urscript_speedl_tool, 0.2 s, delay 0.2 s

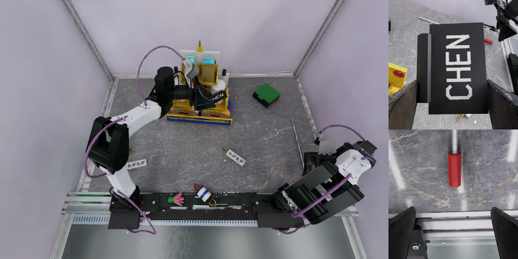R 477 786 209, 1 97 25, 100 0 -6, 74. L 49 591 466, 100 4 3, 5 -34 -94, 64. Camera 857, -3 87 49, 100 3 0

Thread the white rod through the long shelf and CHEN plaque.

speedl(in_tool([0.000, -0.006, 0.099, 0.05, -0.01, 0.00]), a=5) # right
rq_move(99) # right
speedl(in_tool([0.000, 0.000, 0.000, 0.00, 0.00, 0.00]), a=5) # left
rq_move(186) # left
